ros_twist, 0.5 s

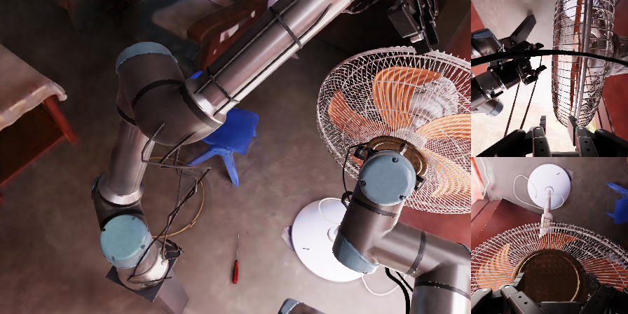R 374 -208 1018, 67 -15 -73, 22 97 0, 88. L 456 -163 1276, -31 -66 -68, 94 -30 -13, 35. Camera -142 -61 1676, 49 23 -84, 42 -91 0

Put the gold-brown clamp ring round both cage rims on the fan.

right_twist: {linear: {x: -0.188, y: 0.018, z: 0.069}, angular: {x: 0.01, y: 0.09, z: 0.00}}
right_gripper: {position: 0.088}
left_twist: {linear: {x: 0.000, y: 0.000, z: 0.000}, angular: {x: 0.00, y: 0.00, z: 0.00}}
left_gripper: {position: 0.035}
